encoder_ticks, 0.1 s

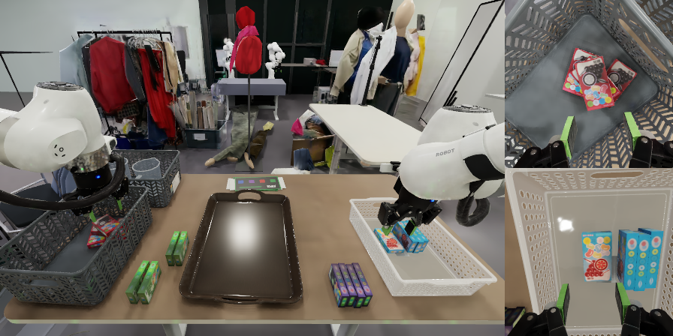R joints 2 -18 1 -153 0 142 3, 426 -394 77, 9 0 -100, 2 -100 0, 58. L joints 10 -18 -13 -146 7 135 -56, 452 407 112, 11 14 -99, 76 -65 -1, 58. Camera -17 0 532, 86 0 -51, 1 -100 0
2067,1848,2058,311,2051,3660,2083,58,2162,1846,1900,390,2126,3584,1411,58

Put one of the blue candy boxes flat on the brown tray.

2069,1894,2048,341,2059,3670,2057,51,2162,1846,1900,390,2126,3584,1411,58
